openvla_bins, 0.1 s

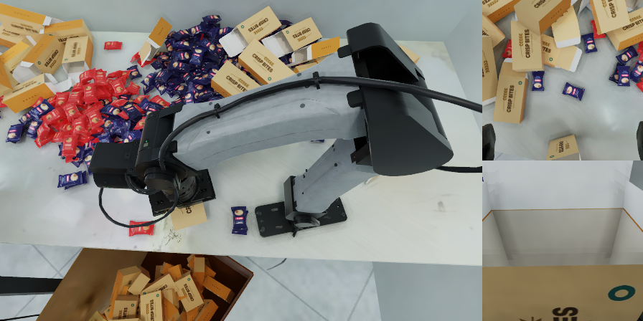R -116 75 531, -11 35 93, 95 -24 20, 67. L -746 -111 377, -7 -6 100, 98 -17 6, 98. Camera 599, -1 -44 -90

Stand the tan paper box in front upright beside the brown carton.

121 125 126 137 117 127 170 128 128 128 128 128 128 255
